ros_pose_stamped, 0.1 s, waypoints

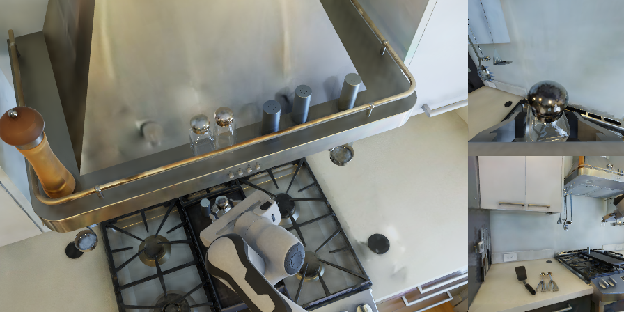R 529 -149 426, 81 32 -49, 35 -93 -3, 44. Camera -1 -2 1566, 50 -17 -85, -33 -94 -1
pose: {position: {x: 0.5294, y: -0.1486, z: 0.4262}, orientation: {x: -0.851, y: -0.148, z: -0.493, w: 0.104}}
gripper: {position: 0.0441}

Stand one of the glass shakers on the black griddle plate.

pose: {position: {x: 0.5823, y: -0.1721, z: 0.3660}, orientation: {x: -0.857, y: -0.119, z: -0.496, w: 0.069}}
gripper: {position: 0.0389}
